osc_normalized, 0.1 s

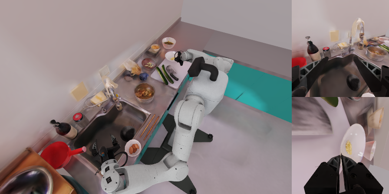R 356 -602 74, 51 -43 -75, 57 -48 67, 3. L 356 501 264, 82 -49 -29, -51 -86 1, 82. Camera 24 552 993, 31 -48 -82, -84 -54 -1

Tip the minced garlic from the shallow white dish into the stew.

[-0.004, 0.003, 0.068, 0.000, 0.000, 0.000, 1.00, 0.000, 0.000, 0.000, 0.000, 0.000, 0.000, -1.00]
